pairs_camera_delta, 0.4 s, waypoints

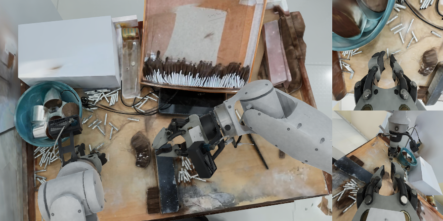R -20 85 722, -91 39 12, -41 -86 -30, 17. L -192 110 813, -11 -18 98, 97 -25 7, 12. Camera 837, 0 -24 -97

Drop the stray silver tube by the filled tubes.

R: position x=+0 y=+0 z=+0 rotation rx=-0.4 ry=+0.3 rz=+0.7 grip=-1 | L: position x=+0 y=+1 z=+9 rotation rx=-0.2 ry=+0.2 rz=+0.0 grip=+1
